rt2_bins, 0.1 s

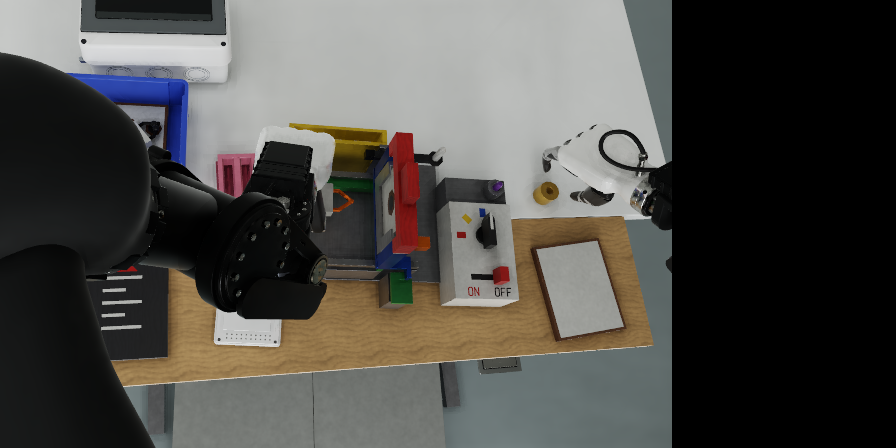R 444 -273 49, -23 26 -94, 75 66 0, 47, tips -114 108 152, -126 175 164, -106 114 121, -122 112 104, -143 110 95. L 380 101 147, -15 -53 -84, 99 -10 -11, 35, tips 48 108 187, 51 179 197, 52 125 145, 71 129 131, 93 133 126. Camera 153 203 774, 29 -17 -94, -4 -98 17

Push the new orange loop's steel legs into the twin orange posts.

0 128 128 128 128 128 128 109 128 128 128 128 128 128 128 128 128 128 128 128 128 128 128 128 130 128 128 128 128 255 128 128 128 128 128 128 128 128 128 128 128 128 128 128 128
